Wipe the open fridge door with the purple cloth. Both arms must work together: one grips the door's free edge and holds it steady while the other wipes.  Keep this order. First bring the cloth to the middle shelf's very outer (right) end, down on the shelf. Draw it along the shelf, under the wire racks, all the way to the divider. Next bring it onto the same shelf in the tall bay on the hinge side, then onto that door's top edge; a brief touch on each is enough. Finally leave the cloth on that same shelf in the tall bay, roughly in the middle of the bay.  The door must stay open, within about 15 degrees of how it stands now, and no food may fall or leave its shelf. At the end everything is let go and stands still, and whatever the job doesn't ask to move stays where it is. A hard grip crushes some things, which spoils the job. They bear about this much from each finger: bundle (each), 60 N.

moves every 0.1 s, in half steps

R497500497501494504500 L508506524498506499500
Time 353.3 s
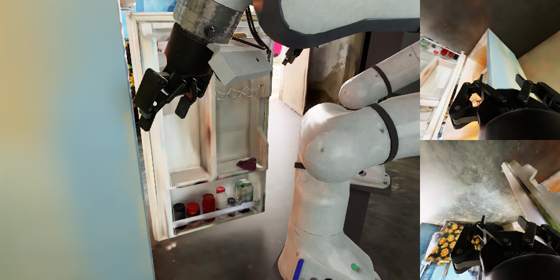C520 R591528605458587527446500416088e686480488 L479532372459588525447499415088e624503353

R493502491502488507500 L517512548496510499500
R486502485502478513500 L532522590495518496500
R478502477501472522500 L543526623495526496500
R470498470501466528500 L554528642495530496500
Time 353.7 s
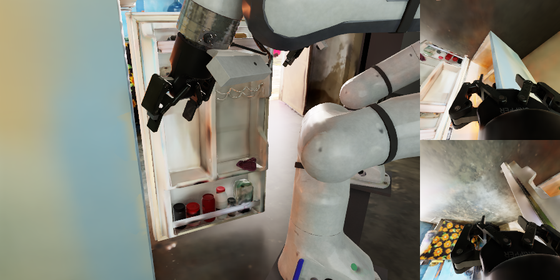C520 R591530605454586523454499411088e688480490 L482537383464590525440498420088e623502352

R468494463502464530500 L560528648497530497500
R468490459503464533500 L564528650497530497500
R469486455503464533500 L565528648498530499500
R469486455503464535500 L565526646498530499500
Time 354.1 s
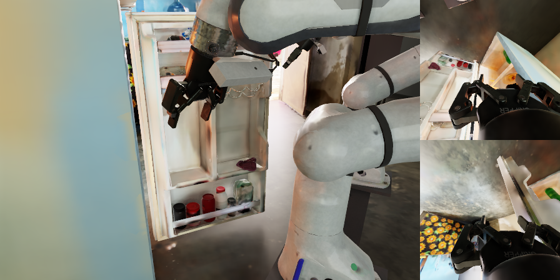C520 R588532602442580515470496405088e695485495 L490542405472592526428497431088e619502346

R467484455503462535500 L563526645498528499500
R467486455503462535500 L559526646498528499500
R467484455503462535500 L555528645499528497500
R467484455501462534500 L551532645498528495500
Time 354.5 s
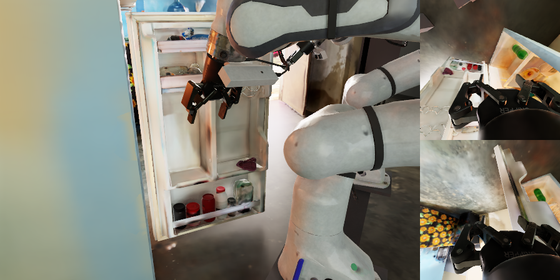C520 R585533599431573505487494401088e701491501 L499546426476593528418496443088e612500339

R470482453501462532500 L546534646494528494500
R470482451501462532500 L544538647493528491500
R472480452499462532500 L545538649491528490500
R474480453499462534500 L545536649491528490500
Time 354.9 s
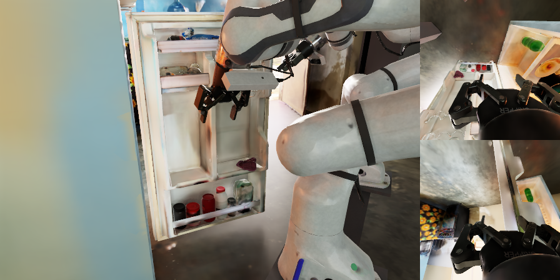C520 R581534595424565493505495400088e707497508 L507553446482594528410496456088e599488338

R475478455499462534500 L544530653489528490500
R477476458499462534500 L544530653491528490500
R476472460499462534500 L543532655491526490500
R478470460499462534500 L544538653493526489500
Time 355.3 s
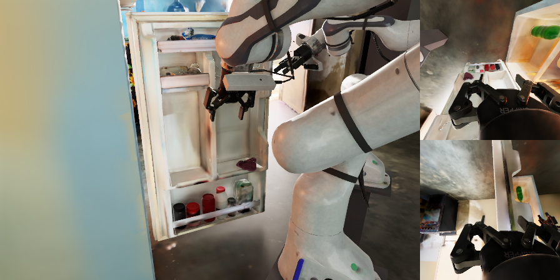C520 R578536590420556480523497403088e711504515 L514558465489596526405497470088e583473349

R477470462499462534500 L544542653493524489500
R485470471499472527500 L545546649495522490500
R490468480496482522500 L546548648496522492500
R495468483497490516500 L547554644500520494500
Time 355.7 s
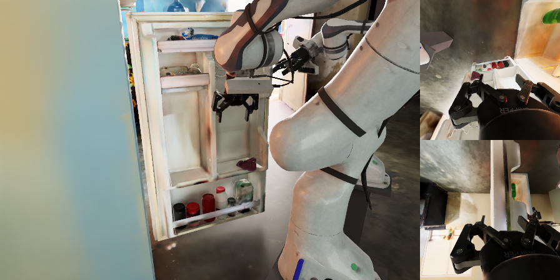C520 R576536588419550470534499406088e713509522 L521565485494597525402499481088e571463366

R501468485498494512500 L548558640502520494500
R502470488498494512500 L549564632506516494500
R502472488499496510500 L548568627508516494500
R501474490499496510500 L547574620510512495500
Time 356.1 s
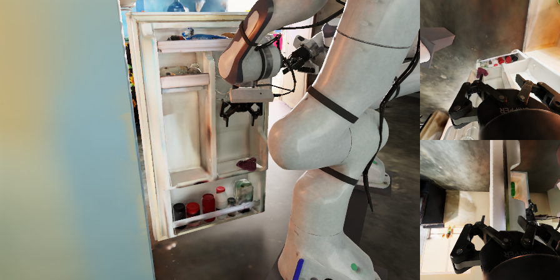C520 R576534587418547469536500407088e713510522 L528575502498596528401501489088e563460385

R499480491500498506500 L547578614512510496500
R498488495 L546586605516506497500
R497496497 L546592597520502498500
R496502499 L545596588523500500500
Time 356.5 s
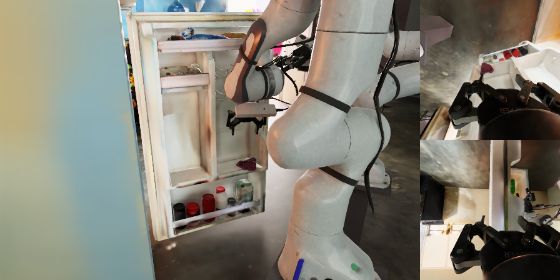C520 R576531586416544468537501407088e714513522 L535588516499593536400502491088e557462402

R496504499 L545600582523496500500
R498504499 L545602577525496500500
R499504502 L543604577525494500500
R499504502 L543604577525494500500
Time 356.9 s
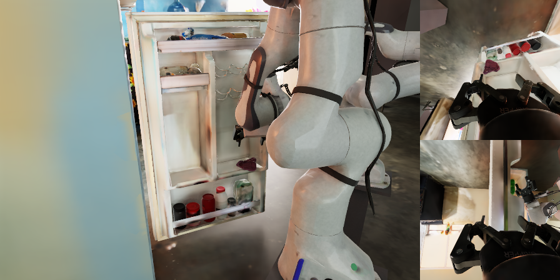C520 R576531586417544467537501407088e714513523 L542602525497588547401502490088e553468420

R499506502 L540606578525492500500
R499506502 L525576562517494500500
R499506502 L516546544511494500500
R499506502 L506514530507496498500
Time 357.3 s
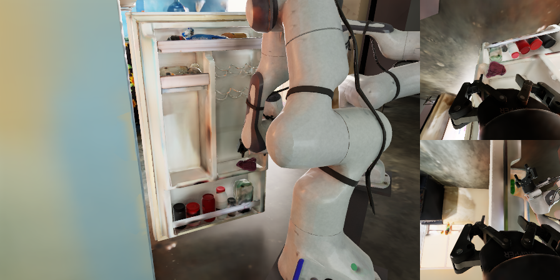C520 R576531586417544467537501407088e714513523 L546615531496584554401503488088e550478436

R499506502 L501490522504496499500
R499506502 L499482515
R499506502 L501484509
R499506502 L502488505
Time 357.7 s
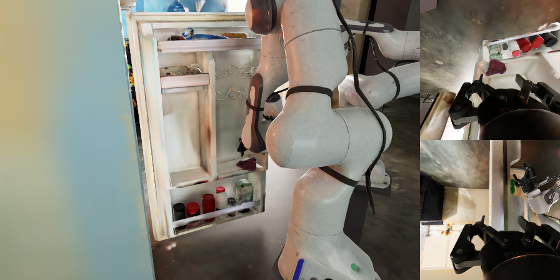C520 R576531586417545467537501407088e714513523 L546615534496583555401503487088e550479437

R499506502 L504492501
R501504503 L501494498
L499494497
L497494497
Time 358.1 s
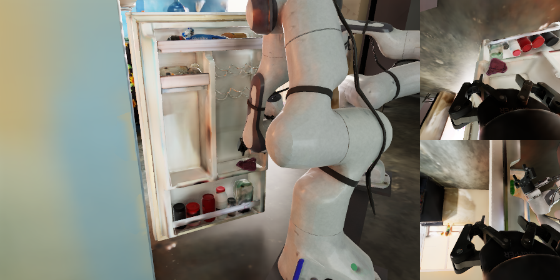C520 R576532586417546467537500407088e714512523 L547614534496583555401504487088e550479437

L498496495
L498498495
L498502493
L500502494
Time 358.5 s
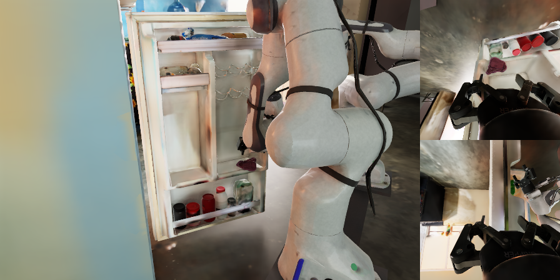C520 R576532586417546468536500407088e714512523 L546613534495583556401503487088e550479437

L501502492
L501502492
L500502494
hold
hold
